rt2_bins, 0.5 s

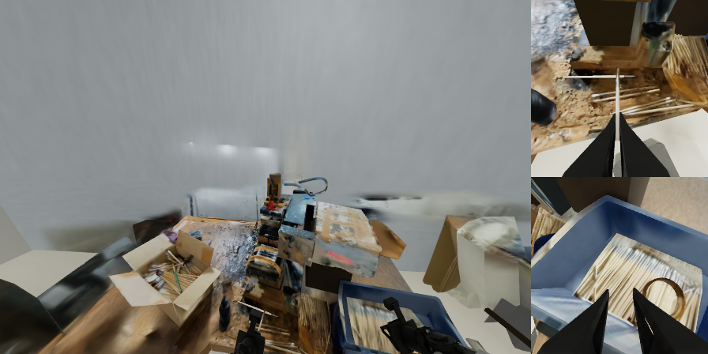R 492 -416 138, 62 11 -77, 23 -97 5, 35. L 495 91 91, 69 -26 -67, -34 -94 2, 5. Base. Camera 145 58 885, 94 0 -33, 0 -100 0

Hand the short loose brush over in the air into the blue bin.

0 113 176 131 99 101 183 152 117 116 147 125 126 61 255 128 128 128
